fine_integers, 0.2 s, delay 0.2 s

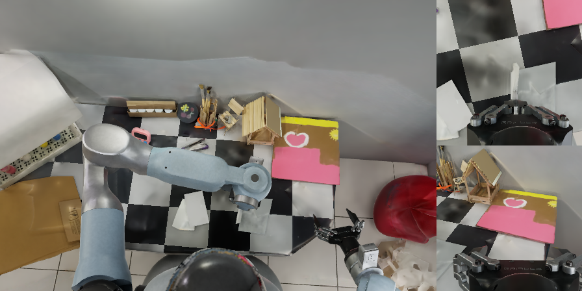R 291 -339 125, 77 19 -61, 25 -97 0, 104. L 296 -72 92, 0 0 -100, -22 -97 0, 8. Camera 79 8 1233, 34 1 -94, 7 -100 2
29090,-33938,12481,-27009,-3382,-13391,10360,29571,-7173,9237,31184,-3552,-18,844

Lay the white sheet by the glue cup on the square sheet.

29090,-33938,12481,-27009,-3382,-13391,10360,28088,-11025,8105,31342,-2013,17,0
